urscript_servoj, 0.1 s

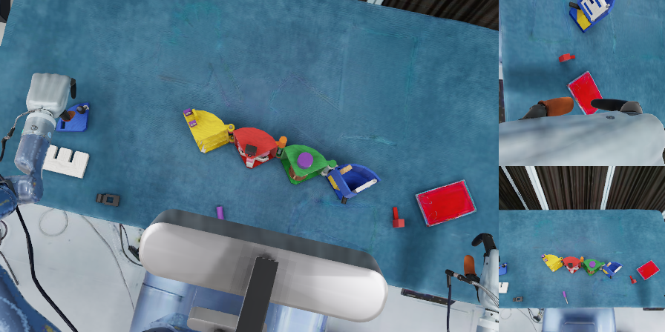R joints -4 -58 13 -101 -88 79 -5, 314 -428 207, 45 28 -85, 89 -3 45, 21, tips 3 102 108, -8 122 133, -13 79 74, -29 85 66, -47 88 59. L joints -35 -77 -1 -62 45 41 13, 457 492 60, 5 -17 -98, 98 19 1, 31, tips -2 100 116, 15 129 135, 23 76 92, 36 81 76, 55 87 71. Camera 216 -5 1103, 18 4 -98, 23 -97 0
servoj([-0.0704, -1.0178, 0.2279, -1.7582, -1.5393, 1.3712, -0.0959]) # right
rq_move(202) # right
set_thumb([0.003, 0.102, 0.108]) # right
set_index([-0.008, 0.122, 0.133]) # right
set_middle([-0.013, 0.079, 0.074]) # right
set_ring([-0.029, 0.085, 0.066]) # right
set_little([-0.047, 0.088, 0.059]) # right
servoj([-0.6165, -1.3438, -0.0226, -1.0753, 0.7820, 0.7241, 0.2271]) # left
rq_move(181) # left
set_thumb([-0.002, 0.100, 0.116]) # left
set_index([0.015, 0.129, 0.135]) # left
set_middle([0.023, 0.076, 0.092]) # left
set_ring([0.036, 0.081, 0.076]) # left
set_little([0.055, 0.087, 0.071]) # left

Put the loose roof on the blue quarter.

servoj([-0.0709, -1.0178, 0.2298, -1.7607, -1.5351, 1.3707, -0.0979]) # right
rq_move(184) # right
set_thumb([0.003, 0.103, 0.107]) # right
servoj([-0.6137, -1.3720, -0.0209, -1.0413, 0.7914, 0.7238, 0.2174]) # left
rq_move(176) # left
set_middle([0.023, 0.076, 0.091]) # left
